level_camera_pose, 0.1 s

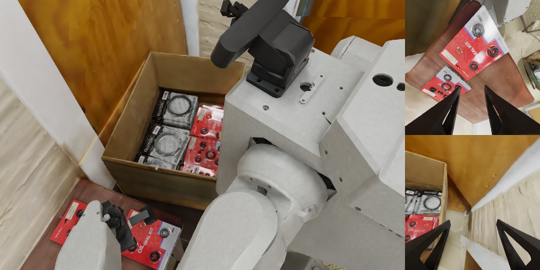R 85 767 907, -64 63 45, 27 -37 89, 89. L -217 860 177, -1 100 1, 47 1 -88, 46. Camera 979, 0 86 51, 100 0 0
R521692477436563545527463589089 L446715294499600501547501412046

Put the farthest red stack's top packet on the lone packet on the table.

L446710294500600500547500412047
